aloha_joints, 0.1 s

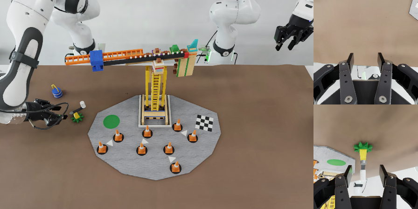R joints 20 34 -42 -96 40 79 20, 510 -410 86, -45 54 -72, -78 -62 2, 55. L joints -9 -37 16 -132 8 97 2, 354 505 316, 0 0 -100, 7 -100 0, 50. Camera 1055 -45 890, -59 4 -81, 3 100 3
[-0.150, -0.648, 0.272, -2.303, 0.143, 1.687, 0.033, 0.57, 0.344, 0.588, -0.727, -1.684, 0.705, 1.380, 0.352, 0.63]

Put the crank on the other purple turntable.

[-0.150, -0.648, 0.272, -2.303, 0.143, 1.687, 0.033, 0.57, 0.351, 0.561, -0.732, -1.732, 0.744, 1.411, 0.378, 0.63]
